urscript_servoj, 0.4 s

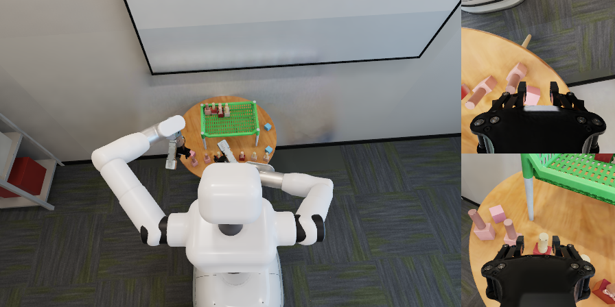R joints 50 26 -86 -97 71 15 -40, 468 61 103, 69 46 -56, 55 -84 0, 39. L joints -102 39 127 -81 29 -55 -41, 458 247 126, -1 0 -100, 15 99 0, 28. Camera -194 -13 1340, 48 1 -88, -1 -100 -2
servoj([0.8730, 0.4569, -1.5043, -1.6951, 1.2305, 0.2644, -0.6925]) # right
rq_move(114) # right
servoj([-1.7881, 0.6839, 2.2223, -1.4056, 0.4998, -0.9605, -0.7167]) # left
rq_move(152) # left

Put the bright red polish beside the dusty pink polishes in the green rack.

servoj([0.8585, 0.4675, -1.4786, -1.6956, 1.2186, 0.2794, -0.6829]) # right
rq_move(117) # right
